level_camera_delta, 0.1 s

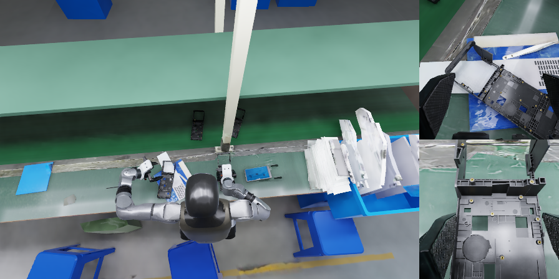R 82 1078 361, -2 65 76, 100 -3 6, 75. L -279 1000 340, 71 61 36, 46 -2 -89, 81. Camera 1131, -1 88 47, 100 1 0

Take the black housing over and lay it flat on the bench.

R488496488499456503484 L542502505500511501501
